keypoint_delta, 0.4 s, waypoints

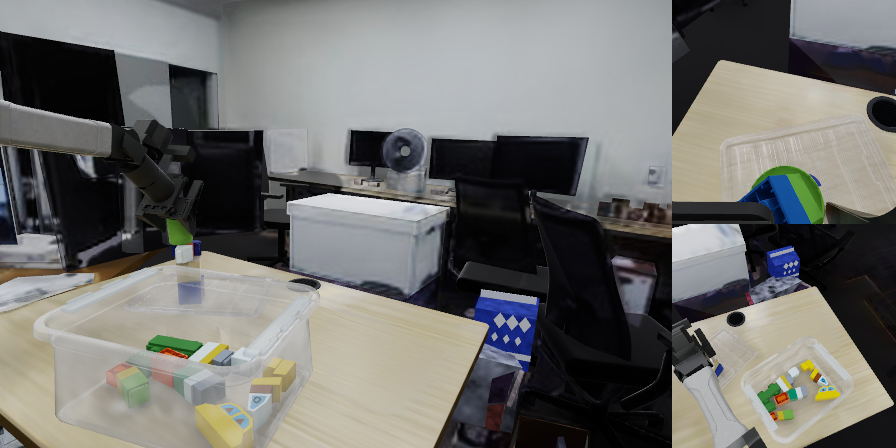R -348 231 862, 21 66 72, 96 -1 -28, 74. Camera 401, 1 23 97, 100 -3 0

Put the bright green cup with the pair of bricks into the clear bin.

R503500510558495487443497520
